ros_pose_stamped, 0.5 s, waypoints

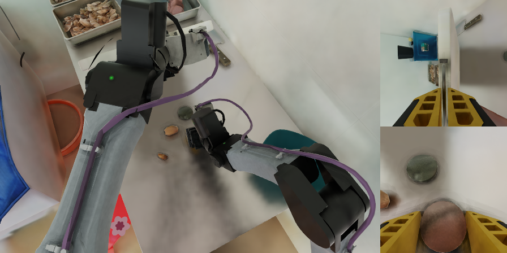R 466 -12 13, 68 11 -73, 16 -99 0, 58. L 498 86 360, 85 -14 -51, -53 -18 -83, 4. Camera 90 68 750, 47 -5 -88, -11 -99 0
right_pose: {position: {x: 0.4665, y: -0.0116, z: 0.0128}, orientation: {x: -0.926, y: -0.074, z: -0.368, w: 0.029}}
right_gripper: {position: 0.0579}
left_pose: {position: {x: 0.4976, y: 0.0860, z: 0.3599}, orientation: {x: -0.645, y: 0.583, z: -0.416, w: 0.267}}
left_gripper: {position: 0.0040}

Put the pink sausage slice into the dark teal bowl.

right_pose: {position: {x: 0.4448, y: -0.0311, z: 0.0814}, orientation: {x: -0.935, y: -0.084, z: -0.343, w: 0.026}}
right_gripper: {position: 0.0530}
left_pose: {position: {x: 0.5032, y: 0.0801, z: 0.3714}, orientation: {x: -0.632, y: 0.572, z: -0.447, w: 0.271}}
left_gripper: {position: 0.0000}
